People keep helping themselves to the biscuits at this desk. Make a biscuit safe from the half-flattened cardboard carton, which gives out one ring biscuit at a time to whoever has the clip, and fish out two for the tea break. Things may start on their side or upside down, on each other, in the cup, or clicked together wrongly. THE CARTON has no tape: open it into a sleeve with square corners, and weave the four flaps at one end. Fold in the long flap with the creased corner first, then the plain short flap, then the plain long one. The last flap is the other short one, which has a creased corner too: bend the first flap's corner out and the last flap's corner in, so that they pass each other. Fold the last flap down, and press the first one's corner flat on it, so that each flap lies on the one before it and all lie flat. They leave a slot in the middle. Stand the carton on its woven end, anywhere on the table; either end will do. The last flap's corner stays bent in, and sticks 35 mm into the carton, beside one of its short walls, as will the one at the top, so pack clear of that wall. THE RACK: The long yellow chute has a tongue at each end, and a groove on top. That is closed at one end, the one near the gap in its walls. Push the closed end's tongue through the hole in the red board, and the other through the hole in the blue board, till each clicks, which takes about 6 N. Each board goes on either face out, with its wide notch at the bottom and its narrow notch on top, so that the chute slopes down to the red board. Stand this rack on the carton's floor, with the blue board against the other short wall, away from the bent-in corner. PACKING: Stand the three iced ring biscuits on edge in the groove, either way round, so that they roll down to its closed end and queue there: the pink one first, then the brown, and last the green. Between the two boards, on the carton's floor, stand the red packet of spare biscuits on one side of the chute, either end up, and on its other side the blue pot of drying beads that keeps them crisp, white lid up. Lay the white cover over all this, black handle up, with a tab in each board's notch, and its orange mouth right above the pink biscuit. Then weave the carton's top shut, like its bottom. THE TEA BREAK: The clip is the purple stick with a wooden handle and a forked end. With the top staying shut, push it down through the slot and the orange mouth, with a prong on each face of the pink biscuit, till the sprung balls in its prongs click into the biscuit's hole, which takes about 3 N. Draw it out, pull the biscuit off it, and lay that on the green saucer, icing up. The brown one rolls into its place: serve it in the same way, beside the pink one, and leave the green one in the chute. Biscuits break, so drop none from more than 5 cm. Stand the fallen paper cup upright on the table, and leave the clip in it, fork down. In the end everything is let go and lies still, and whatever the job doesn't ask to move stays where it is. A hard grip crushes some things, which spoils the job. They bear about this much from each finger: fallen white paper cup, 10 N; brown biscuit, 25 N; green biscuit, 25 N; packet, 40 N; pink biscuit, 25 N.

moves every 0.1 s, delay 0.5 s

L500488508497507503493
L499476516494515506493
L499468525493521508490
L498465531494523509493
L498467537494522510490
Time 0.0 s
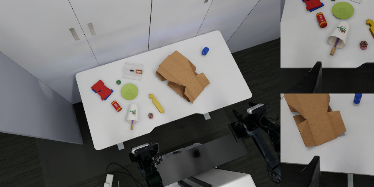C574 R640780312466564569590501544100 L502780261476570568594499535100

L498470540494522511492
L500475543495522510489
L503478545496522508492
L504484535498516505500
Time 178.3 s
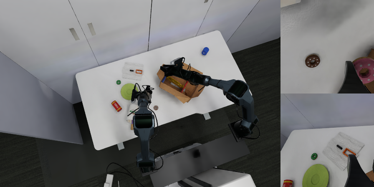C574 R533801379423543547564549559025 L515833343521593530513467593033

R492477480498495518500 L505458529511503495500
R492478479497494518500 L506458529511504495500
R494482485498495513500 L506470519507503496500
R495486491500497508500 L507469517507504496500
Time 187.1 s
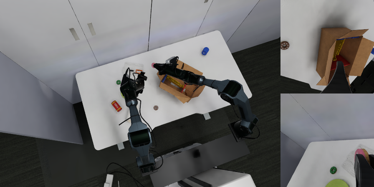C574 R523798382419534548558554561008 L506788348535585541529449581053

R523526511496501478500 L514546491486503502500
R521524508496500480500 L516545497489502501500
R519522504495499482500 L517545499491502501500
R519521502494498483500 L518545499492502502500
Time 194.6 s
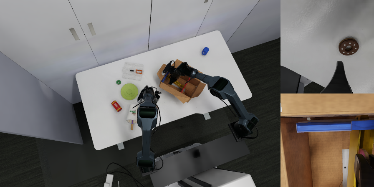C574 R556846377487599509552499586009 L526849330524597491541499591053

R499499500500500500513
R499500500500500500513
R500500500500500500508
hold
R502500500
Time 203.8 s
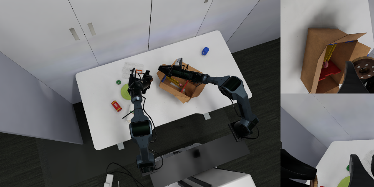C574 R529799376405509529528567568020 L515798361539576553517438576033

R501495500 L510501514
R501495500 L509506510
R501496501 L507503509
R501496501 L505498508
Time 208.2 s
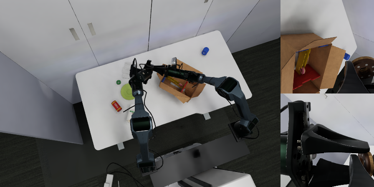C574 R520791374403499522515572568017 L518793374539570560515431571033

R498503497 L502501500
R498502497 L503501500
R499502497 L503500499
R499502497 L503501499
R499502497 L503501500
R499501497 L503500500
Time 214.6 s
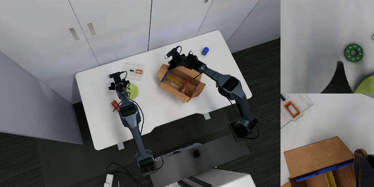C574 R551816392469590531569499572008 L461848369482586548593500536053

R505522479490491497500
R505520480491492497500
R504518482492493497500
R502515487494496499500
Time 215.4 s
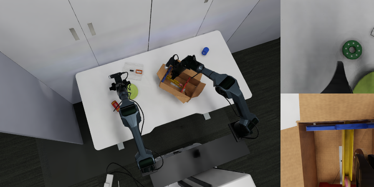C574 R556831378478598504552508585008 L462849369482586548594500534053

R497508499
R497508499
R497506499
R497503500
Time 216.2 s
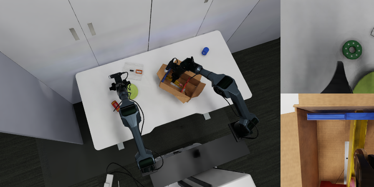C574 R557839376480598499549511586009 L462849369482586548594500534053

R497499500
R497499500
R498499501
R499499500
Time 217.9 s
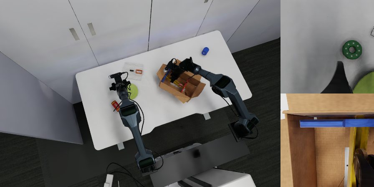C574 R556844377479598499549512586009 L462849369482586548594500534053

R498504498506501496500
R498506497508501495500
R498507497508501494500
R498503498506501496500
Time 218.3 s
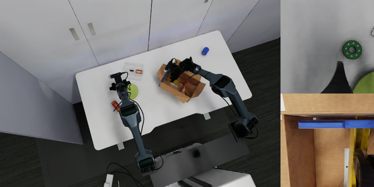C574 R556844377478598499549512586009 L462849369482586548594500534053

R499502498504501497500
R499502499
R499502499
R499502499
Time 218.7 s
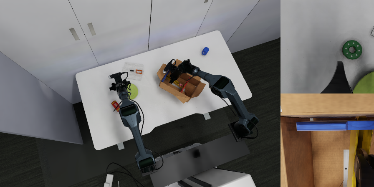C574 R555845377482598505551505586009 L462849369482586548594500534053

R499502499
R499502499
R499502499
R499502499
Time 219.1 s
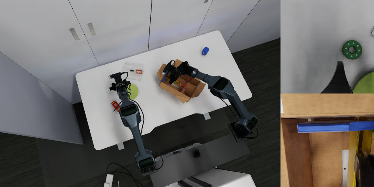C574 R555845377485599508552501585009 L462849369482586548594500534053

R500502499
R500502499
R500502499
hold
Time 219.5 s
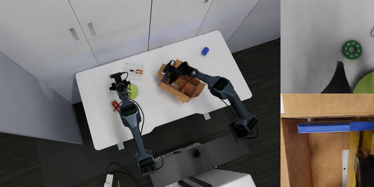C574 R555845377486599509552500585009 L462849369482586548594500534053

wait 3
R500501499500500500513
R500501499500500500513
R501500499499500500507
R502497500
R502497500
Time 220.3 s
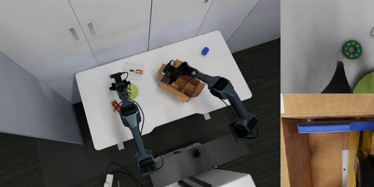C574 R555845377485598510552499585009 L462849369482586548594500534053

R502498501
R502498501
R502498500
R501498500
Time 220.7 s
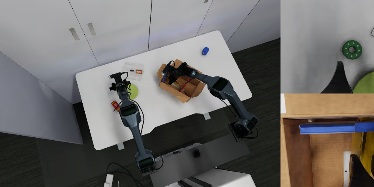C574 R554847377485598510552499586020 L462849369482586548594500534053

R500498500
R500498500
R500498500
R500498501
R500498501
R500498502
R499498502
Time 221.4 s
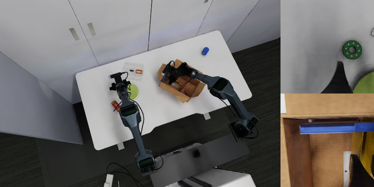C574 R555847377485598510552499586020 L462849369482586548594500534053

R499498501
R499498501
R499499501
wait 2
R502486499 L498510507
R504475498 L496519512500499499500
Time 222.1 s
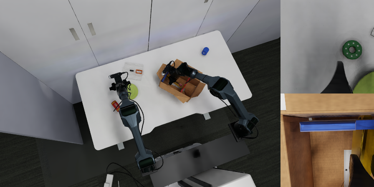C574 R555847376486599509552500586020 L462849369482586548594500534053

R505472497 L496523515
R505483497 L497521512
R505496496 L497517509
R505504496 L498510506
R504506497 L498508505
R503505497 L498509505
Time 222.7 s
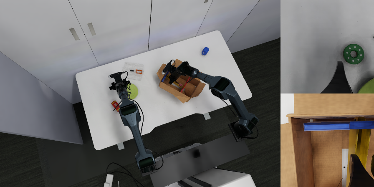C574 R555841377484598510552499586020 L461853371482586548594500534053

R503504497 L498509505
R502504498 L499507502
R501503499 L499507502
R501502499 L498507503
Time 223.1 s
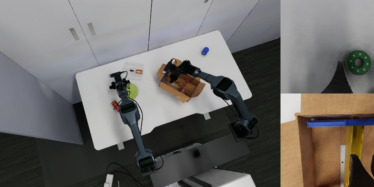C574 R555837376484598510552499586020 L460858374482586548594500534053

L498508504
L498508503
L499505501
L499503500
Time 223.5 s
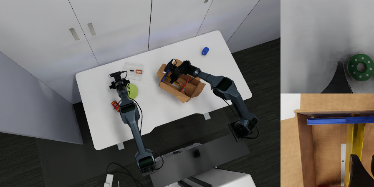C574 R556838376485598510552500586020 L460860375482586548594500534053

L499501500500499499495
L499501500500499499495
L499501500500499499492
L499501500500499499492
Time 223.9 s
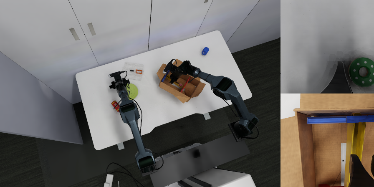C574 R556838376485598509552500586020 L460863377482586548594500534053

L499501500500499499492
L499501499500499499492
L499501499499499500492
L500501499499500500492
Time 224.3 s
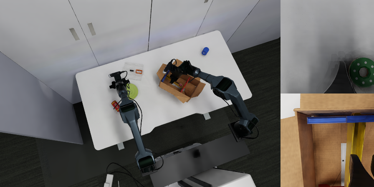C574 R556838376485598509552500586020 L460863377482586548594500534048

L500501499499500500492
L499501499500500500492
L500501499500500500495
L500501499500500500495
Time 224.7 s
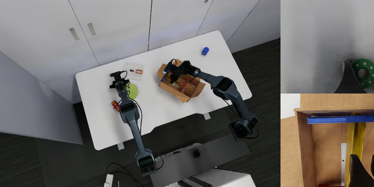C574 R556838376485598509552500586020 L460863377483586548594499535035

L501501499500500500506
hold
hold
hold
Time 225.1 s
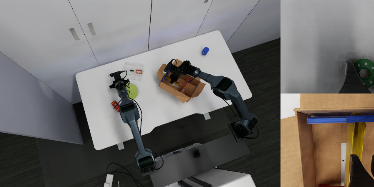C574 R556838376485598509552500586020 L460863377483586548594499535033

R504485491494503504500 L502485500500501501500
R509470481488506508500 L504468501500502501500
R510455473484508513500 L510457507504506505500
R507445471483508515500 L515450516509511509500
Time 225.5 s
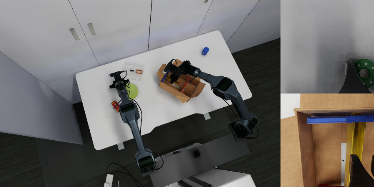C574 R556838376485598509552500586020 L460863377483586548594499535033

R504443469484508517500 L524450520513516511500
R504444467484507517500 L530452522515518512500
R503444467485506518500 L535452521516520511500
R502443467486506519500 L539451520517520511500
R501441468487506520500 L544450516517521509500
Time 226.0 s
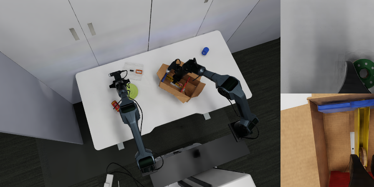C574 R559828369475597496558518579020 L462854376482585550595503530033

R501440469488506521500 L547450514517522508500
R501439471489506522500 L551451509516522506500
R502439471490506523500 L554452506516522504500
R500457481494503516500 L551457502515520502500
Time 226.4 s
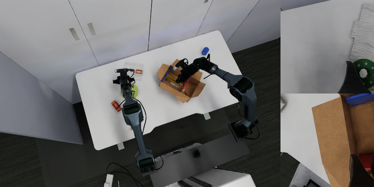C574 R561813360459590484560539569020 L470844380484577562599509514033

R499476490497501509500 L547461500513518501500
R498489496499499504500 L542465498512516501500
R500494497 L541467495511515500500
R500494497 L542467493511516499500
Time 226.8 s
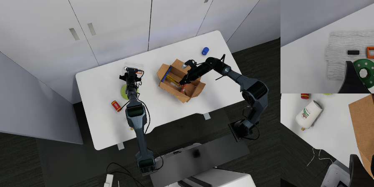C574 R562794350439576477555561557020 L485831383494565576598518492033

R499495498 L543468491510516500500
R499495498 L531474495508511499500
R500497499 L531475493507511499500
R500498500 L533475489508512498500
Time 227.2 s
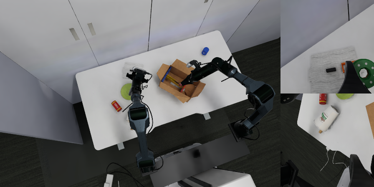C574 R562787347432569476551569552020 L499822382509556582595521475033

L539472485508515498500
L532476490507512498500
L531476488507512497500
L533476484507512497500
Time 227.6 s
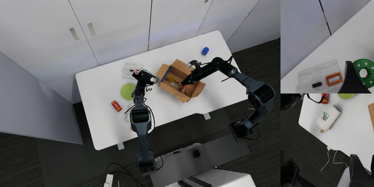C574 R562786347431568475549569553020 L511815378522549584590524463033

L538474480507514496500
L530477485506511497500
L530478483506512497500
L531478479506512496500
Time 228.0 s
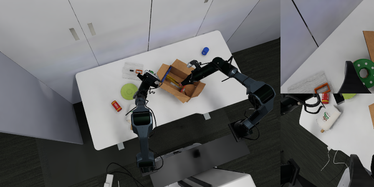C574 R562786347431568475549569553020 L521810374534545583584525452033

L536476475506514495500
L529479481505511496500
L527479479505512496500
L528479475505512496500
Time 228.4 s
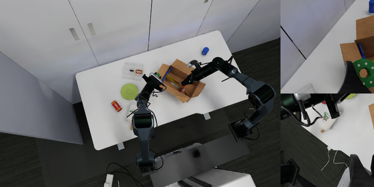C574 R562786347431568475549569553020 L530806368545540580578526443033

L531478472505514495500
L526481477505511496500
L522482480504510496500
L519484481503509496500
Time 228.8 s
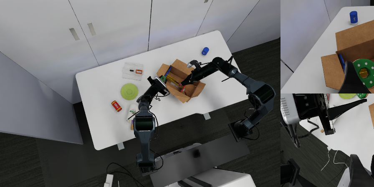C574 R562786347431568475549569553020 L539801361557536574571526434033

L517485482503508496500
L516486484503507497500
L513487487503506497500
L511488490502505497500
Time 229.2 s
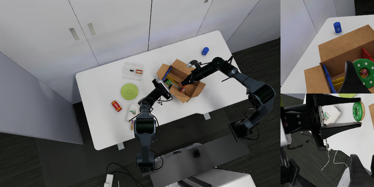C574 R562786347431568475549569553020 L546798353566531568563525427033

L510488491502504498500
L510489491502504498500
L510489492502504498500
L509489492502504497500
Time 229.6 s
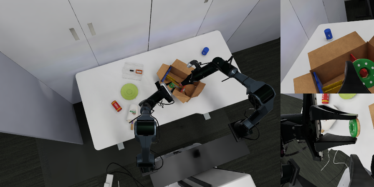C574 R562786347431568475549569553020 L550796348572529563558525423033

L508490494502503497500
L506491496502503498500
L505492497502502498500
L504492498
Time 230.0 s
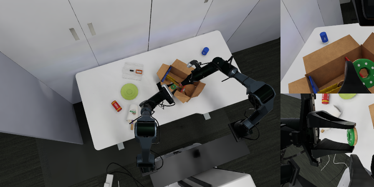C574 R562786347431568475549569553020 L552795345574528561556525421033

L503492499
L503492500
L503493500
L502495500
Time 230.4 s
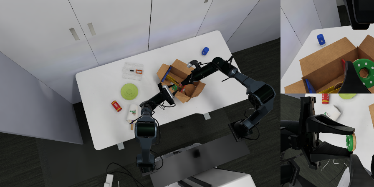C574 R562786347431568475549569553020 L553794344576527560554525420033

L501497500
hold
hold
hold
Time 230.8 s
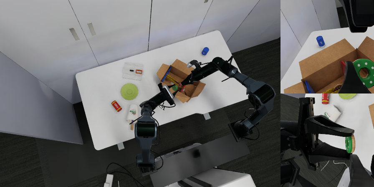C574 R562786347431568475549569553020 L554793343576526559554525420033

hold
R492505496
R486510494
R482513493
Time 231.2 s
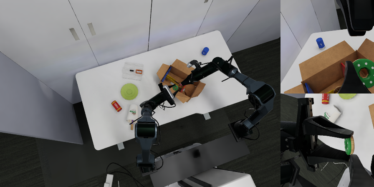C574 R562786347431568475549569553020 L554792343577525559554525419033

R483514494499500500500
R486514496
R489513497
R490511497
R492509498
R493509498
R493509498
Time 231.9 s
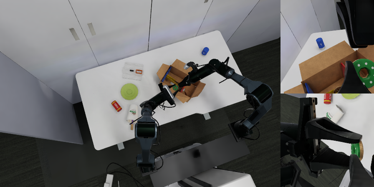C574 R558788345431567474548570553020 L554792343577525559554525419033

R492510497
R493510497
R495508498
R497506499
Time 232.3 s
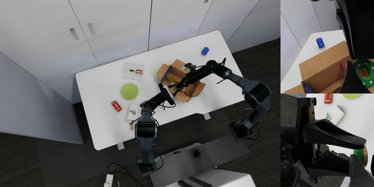C574 R555790344430567474548570553020 L554792343577525559554525419033

R498506499500500499487
R498506499500500499487
R498505499500500499495
R498504498
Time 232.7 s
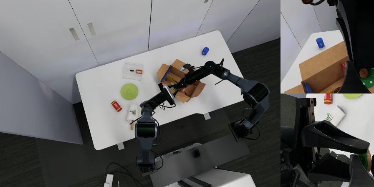C574 R553792343430567474548570553020 L554792343577525559554525419033

R498504498
R499503497
R499503498
R499502498 L501499500
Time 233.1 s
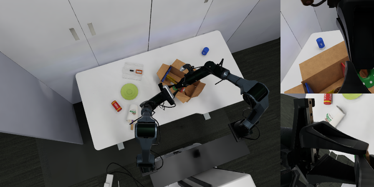C574 R553792344430567474548570553009 L554792343577525559554525420033

R500502498 L502499500
R500501498 L502498500
L502498500
L502498500
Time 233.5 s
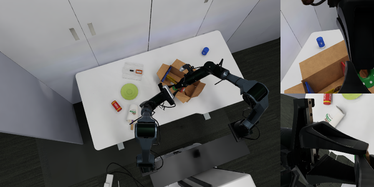C574 R553793344430567475548570553009 L554793343576526559554525420033

L502498500
L501498500
L502498500
L501498500
L501498500
L501498500
hold
L501498500
hold
L501499500500500500514
L501499500500500500513
L499500501500500500508
R503497508 L493506502498498502500
R503496508 L492508502498497503500
R503496508 L493508501498498502500
R502497506 L494507501498498502500
